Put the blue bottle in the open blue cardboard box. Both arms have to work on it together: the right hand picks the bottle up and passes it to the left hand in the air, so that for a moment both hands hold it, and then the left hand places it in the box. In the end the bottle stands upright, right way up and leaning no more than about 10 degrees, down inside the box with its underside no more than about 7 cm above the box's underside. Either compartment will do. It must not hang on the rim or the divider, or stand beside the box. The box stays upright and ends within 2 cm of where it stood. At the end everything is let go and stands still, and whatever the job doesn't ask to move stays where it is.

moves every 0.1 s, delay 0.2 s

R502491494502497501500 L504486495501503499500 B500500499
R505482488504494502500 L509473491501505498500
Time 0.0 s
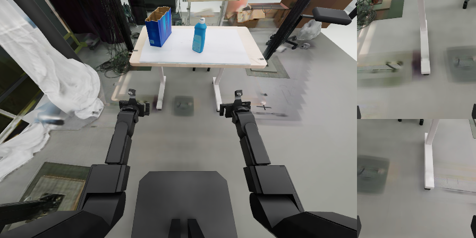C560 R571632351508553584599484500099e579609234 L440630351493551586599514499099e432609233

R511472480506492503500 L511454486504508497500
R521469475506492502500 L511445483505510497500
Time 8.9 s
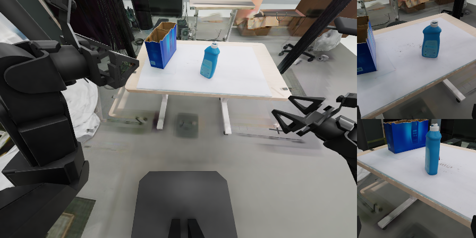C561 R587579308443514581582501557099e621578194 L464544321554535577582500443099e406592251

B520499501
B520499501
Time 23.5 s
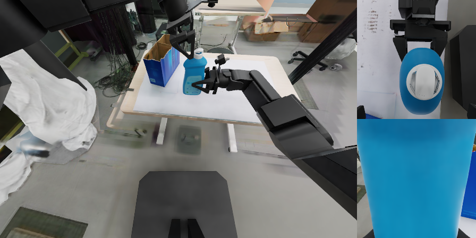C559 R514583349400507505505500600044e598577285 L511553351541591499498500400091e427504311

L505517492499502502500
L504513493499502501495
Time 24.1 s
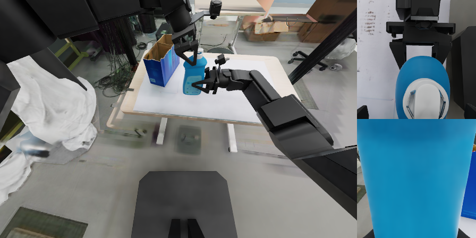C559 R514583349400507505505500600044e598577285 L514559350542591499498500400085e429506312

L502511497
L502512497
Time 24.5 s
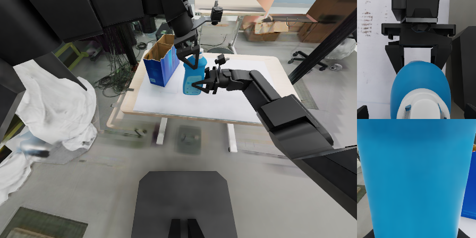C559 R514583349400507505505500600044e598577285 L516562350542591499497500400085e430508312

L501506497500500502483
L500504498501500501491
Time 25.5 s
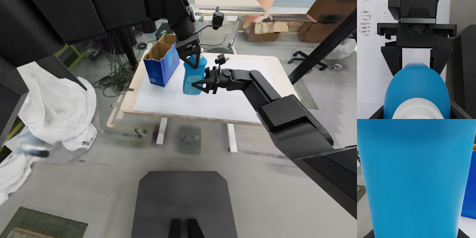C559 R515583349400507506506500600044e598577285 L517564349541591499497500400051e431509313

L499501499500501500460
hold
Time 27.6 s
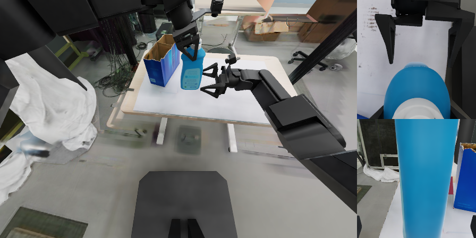C559 R525581350400505507507500600098e605574283 L513557352539592501503499400051e430504311

R518510487498505499500 L484478521501490499490
R515507487499508500500 L482479521499488500490
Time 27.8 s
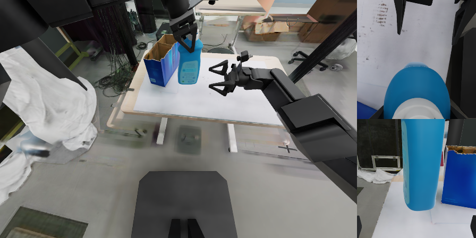C559 R534580350401506513513499599098e611572280 L511551355539592503509500400051e429501311

R521508483499510499500 L479472526500487499490
R520504488499508499500 L482478523501490499490
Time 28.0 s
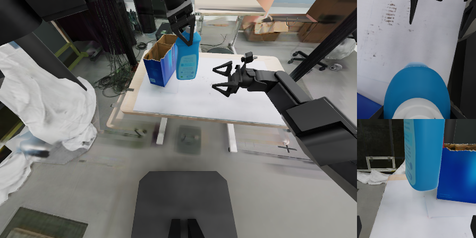C559 R536581350402505517517500598098e613572276 L509548358538592505514499401051e428499310

R519501487500509499500 L480483524501487499490
R521500488500513500500 L479486526499483499490e498485495
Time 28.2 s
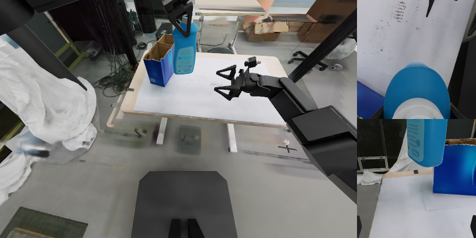C559 R541582348403506525525501597098e617574271 L506543362538592508521500402051e428497309

R520504483500509499500 L480486523500486499490e499484495
R520504485500509499500 L474490528502484501490
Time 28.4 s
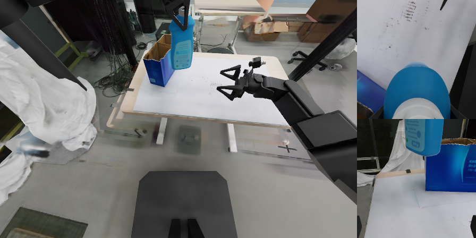C559 R544581348406505533533500594098e619574266 L504540365538592511529499404051e427495309

R519499489500511500500 L472501529500480501490
R513502487500506500500 L470505530499478501490
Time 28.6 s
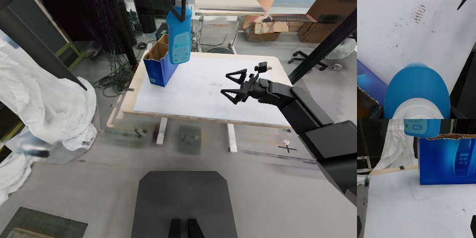C559 R548582346409506540540500592098e622575259 L501536369538591515537500407051e427492308

R504503489 L469505531499478501490
R500500495 L470503531500478501490
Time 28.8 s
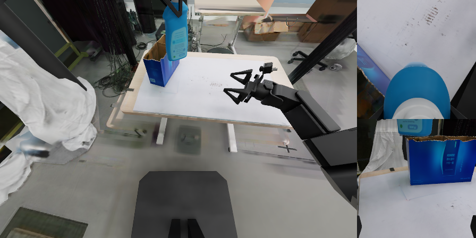C559 R552582345412505547547501588098e624576255 L498536374536591519549499413051e427491307

R500501495 L470503531500478501490
R500502496 L471503530500479502490
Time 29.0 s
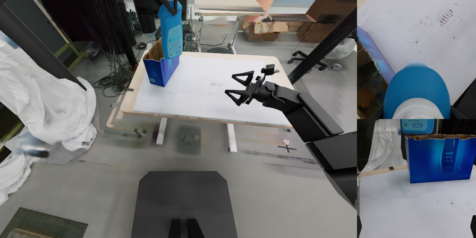C559 R552582345412505547547501588098e624576254 L493536379533591524561498421051e427491307

R500502496 L473502529500480502490
R500503496 L481502520501486502490
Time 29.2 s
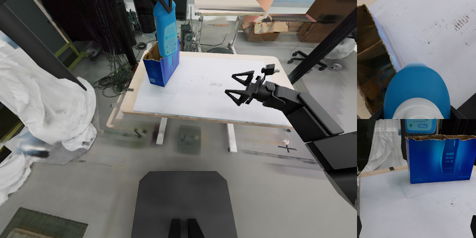C559 R552582344412505547547500588098e624576253 L489536383530591527570498428051e427491307

R501503497 L487501516501489501490
R501501499 L488502515500489501490
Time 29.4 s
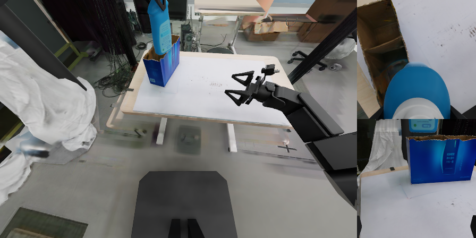C559 R552582344412505547547501588098e624576253 L482537389525592531581498441051e427491308

L486502517500489501490e512495502
L486503515500490502490e511495502
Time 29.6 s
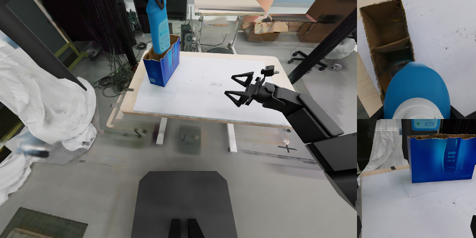C559 R552583343412505547547501588098e625576253 L481536391523591533584498446051e428491308

L487501512500491502490
L490500510500493501490
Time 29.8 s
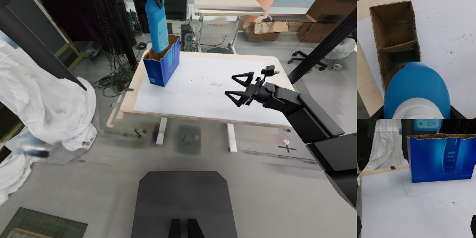C559 R552583343412505547547501588098e625576253 L479537393521592534587498451051e430491308

L491500509500494501490
L491501510500494501490
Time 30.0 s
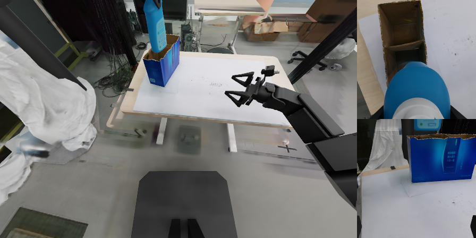C559 R552583343412505547547501588098e625576253 L477537395519592535590499456051e431490309

L491502509500494501490
L491503509500494502490
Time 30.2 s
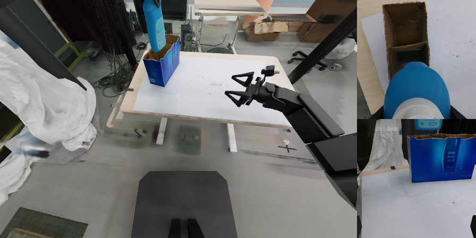C559 R552583343412505547547501588098e625576253 L476537396518592536591498458051e432490309

L493503506500496502490
L495503504500497502490
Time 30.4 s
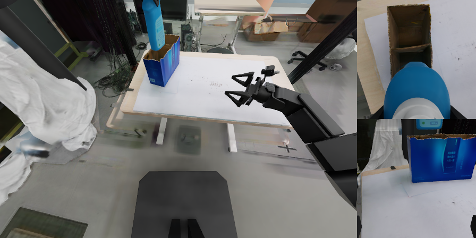C559 R552583343412505547547501588098e625576253 L476537397517592536592498461051e433490309

L495504502
L496503502
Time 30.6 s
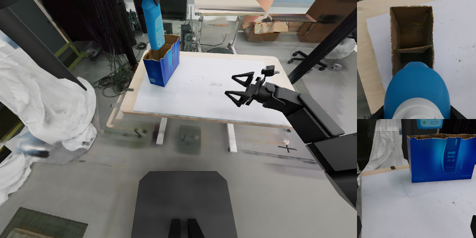C559 R552583343412505547547501588098e625576253 L475536398517592537593498463051e433490309

L496503502
L496503502
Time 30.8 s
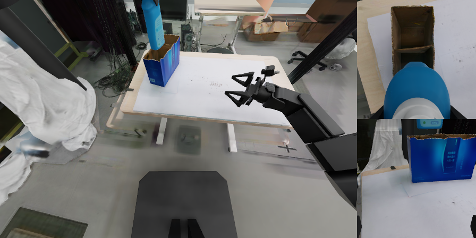C559 R552583343412505547547501588098e625576253 L475536398516592537593498463051e433490309

L497502502
L498501502
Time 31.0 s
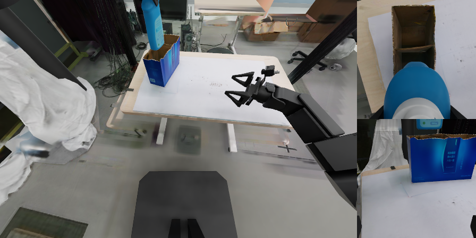C559 R552583343412505547547501588098e625576253 L475537398515592537593499463051e433490309

hold
hold
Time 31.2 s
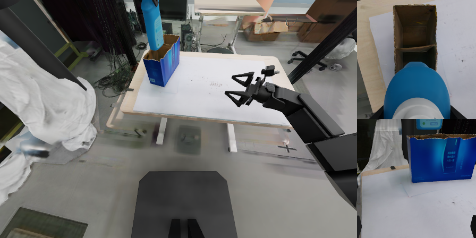C559 R552583343412505547547501588098e625576253 L474537398515592537593500464051e434490309

hold
hold
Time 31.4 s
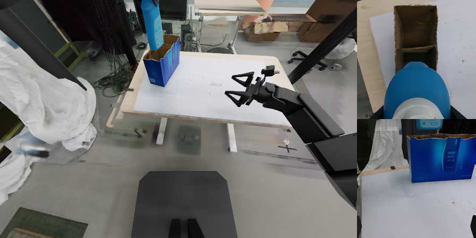C559 R552583343412505547547501588098e625576253 L474537399514592537593500464051e434490309

hold
L500511498
L499521497
L500534494
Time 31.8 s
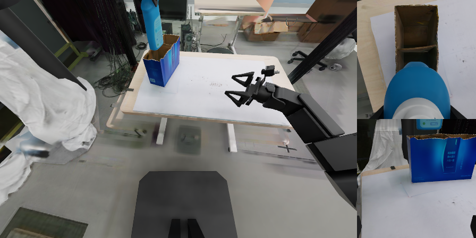C559 R552583343412505547547501588098e625576253 L474537399514592538594500465051e434490310

L503544492497502500490
L498548493497501500490
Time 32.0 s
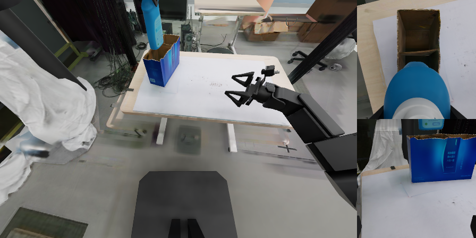C559 R552583343412505547547501588098e625576253 L475539400514591540594501465051e434491310

L497546495
L498531495
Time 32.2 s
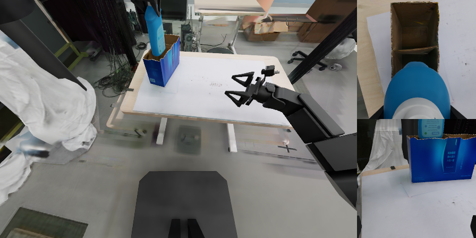C559 R552583343412505547547501588098e625576253 L475547399514591539594500465051e433495311

L500530495
L500533496e493523502
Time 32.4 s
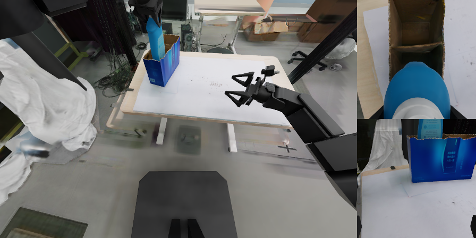C559 R552583343412505547547501588098e625576253 L475555399514592538594500465051e433499311

L500530494e493521502
L503536492497501497490
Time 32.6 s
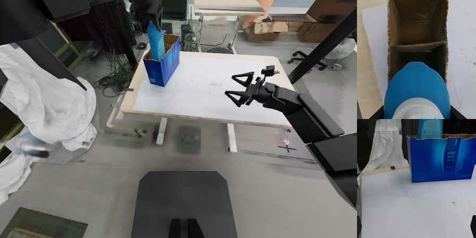C559 R552583343412505547547501588098e625576253 L474558399513591539594502465051e433501312

L504531495499501498490
L502522496
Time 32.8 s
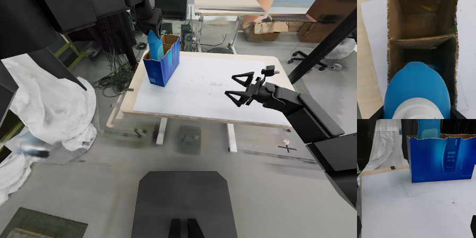C559 R552583343412505547547501588098e625576253 L473566399512592538594502465051e432505313

L502523495
L502523496
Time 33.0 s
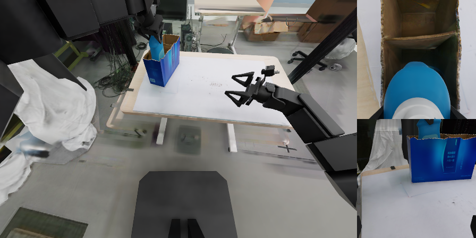C559 R552583343412505547547501588098e625576253 L474570399513592538594501465051e432508313

L501522496
L500520497
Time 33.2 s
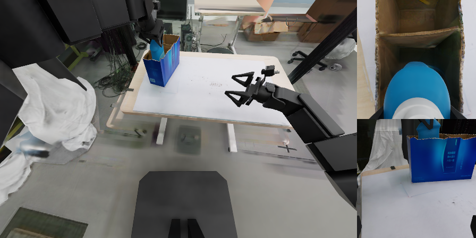C559 R552583343412505547547501588098e625576253 L474573398513592538594501465051e432510313

L498517498
L497514499
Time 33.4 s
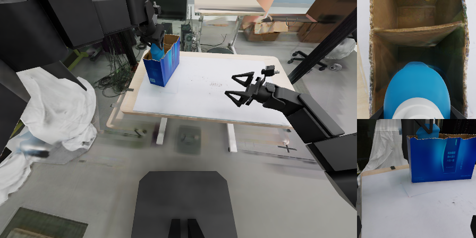C559 R552583343412505547547501588098e625576253 L474576398514592538594501465051e432512313

L499512498
L500512498
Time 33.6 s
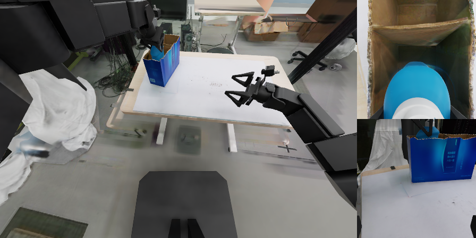C559 R552583343412505547547501588098e625576253 L474578398514592538594500465051e432513313

L501513498
L501514498e499512500
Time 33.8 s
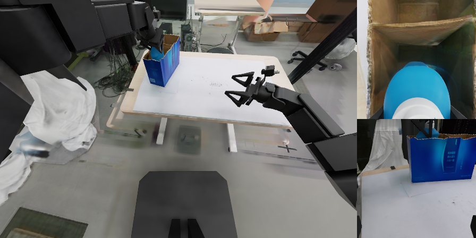C559 R552583343412505547547501588098e625576253 L473580398514592538594500465051e432514313

L501512497e499511500
L503508497498500497490
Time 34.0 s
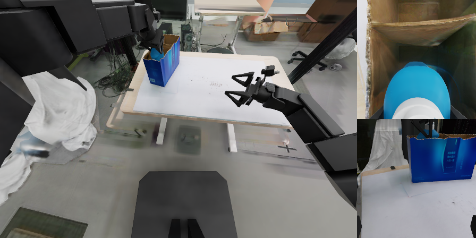C559 R552583343412505547547501588098e625576253 L473581398513591538594502465051e432515313

L503504497
L503504497
